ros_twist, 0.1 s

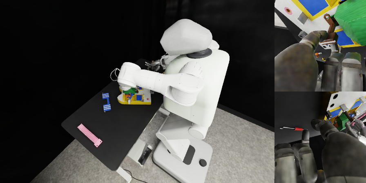R 406 -273 108, 14 47 -87, -97 26 -1, 15, tips -42 -84 194, -41 -105 194, -24 -79 96, -4 -83 91, 16 -88 80. L 409 -25 98, -22 -15 -96, 60 -80 -1, 16, tips -41 82 194, -41 104 193, -25 76 100, -5 79 94, 14 83 85. Camera -22 656 935, 36 -57 -74, -84 -54 0

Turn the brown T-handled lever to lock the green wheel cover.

right_twist: {linear: {x: -0.040, y: -0.024, z: -0.026}, angular: {x: -0.21, y: 0.20, z: -0.25}}
right_gripper: {position: 0.031}
right_thumb: {thumb_x: -0.018, thumb_y: 0.029, thumb_z: 0.014}
right_index: {index_x: -0.011, index_y: -0.034, index_z: 0.014}
right_middle: {middle_x: 0.000, middle_y: 0.000, middle_z: 0.000}
right_ring: {ring_x: 0.000, ring_y: 0.000, ring_z: 0.000}
right_little: {little_x: 0.000, little_y: 0.000, little_z: 0.000}
left_twist: {linear: {x: 0.000, y: 0.000, z: 0.000}, angular: {x: 0.00, y: 0.00, z: 0.00}}
left_gripper: {position: 0.016}
left_thumb: {thumb_x: 0.000, thumb_y: 0.000, thumb_z: 0.000}
left_index: {index_x: 0.000, index_y: 0.000, index_z: 0.000}
left_middle: {middle_x: 0.000, middle_y: 0.000, middle_z: 0.000}
left_ring: {ring_x: 0.000, ring_y: 0.000, ring_z: 0.000}
left_little: {little_x: 0.000, little_y: 0.000, little_z: 0.000}
